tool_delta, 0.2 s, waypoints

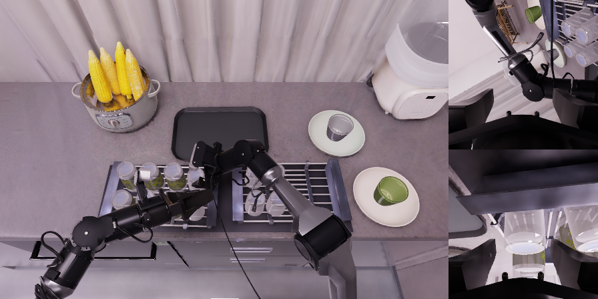R -86 765 372, -63 77 10, -16 -1 -99, 69. L -57 560 221, 89 19 42, -36 87 35, 83. Camera 859, -1 86 51, 100 1 0

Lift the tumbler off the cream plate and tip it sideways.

R509468445515506525501 L498501497500501500501
